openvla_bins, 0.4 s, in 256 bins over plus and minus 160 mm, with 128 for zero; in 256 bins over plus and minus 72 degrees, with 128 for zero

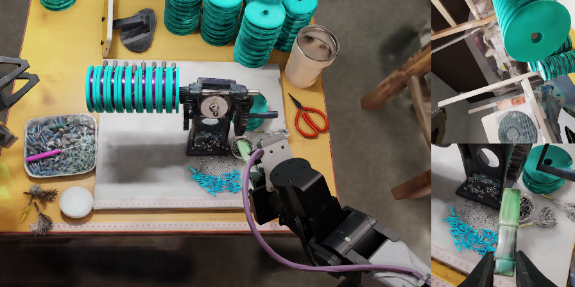R 75 56 775, -37 -34 86, 90 -35 25, 17. L -291 -107 672, 90 -35 25, -24 7 97, 89. Camera 838, 11 -37 -92

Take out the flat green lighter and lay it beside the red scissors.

165 126 134 128 123 116 31 128 128 128 128 128 128 255
